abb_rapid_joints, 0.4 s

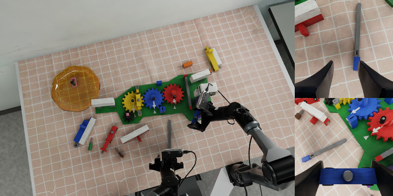R joints 3 88 -47 48 49 -75, 289 -158 119, 17 57 -80, 75 -61 -27, 83. L joints -77 92 -48 39 43 -92, 157 17 77, 46 -11 -88, -24 -97 0, 43. Camera 167 97 1180, 25 -7 -97, -27 -96 0
T_ROB_R: MoveAbsJ [3.4,88.5,-47.5,48.0,49.3,-74.6], vmax, fine, tool0;
T_ROB_R: g_MoveTo 82.5;
T_ROB_L: MoveAbsJ [-76.8,92.2,-48.1,38.7,43.0,-91.9], vmax, fine, tool0;
T_ROB_L: g_MoveTo 42.8;

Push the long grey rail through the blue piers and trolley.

T_ROB_R: MoveAbsJ [3.1,88.7,-48.1,47.3,51.8,-74.9], vmax, fine, tool0;
T_ROB_R: g_MoveTo 41.0;
T_ROB_L: MoveAbsJ [-83.8,97.1,-46.9,45.4,40.8,-102.9], vmax, fine, tool0;
